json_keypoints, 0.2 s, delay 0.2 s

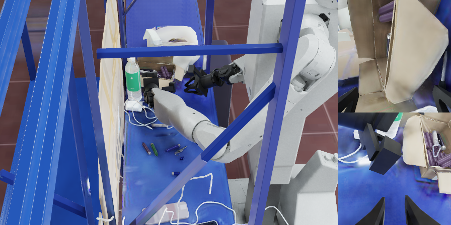R 336 -238 87, 77 -31 -55, -22 -95 22, 23. L 496 -307 66, 11 -93 -35, -4 35 -94, 89. Camera 503 1522 1564, -4 -74 -68, -100 5 0
{"right": {"points": [243.3, -200.8, 153.7, 340.9, -217.6, 82.6, 331.2, -258.8, 92.3]}, "left": {"points": [483.2, -195.7, 108.2, 493.8, -288.4, 15.1, 498.4, -326.3, 117.1]}}

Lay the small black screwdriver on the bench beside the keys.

{"right": {"points": [241.0, -200.6, 152.2, 338.5, -217.8, 80.8, 328.3, -259.5, 90.5]}, "left": {"points": [485.0, -208.4, 105.3, 495.8, -300.8, 11.6, 500.4, -339.1, 114.6]}}
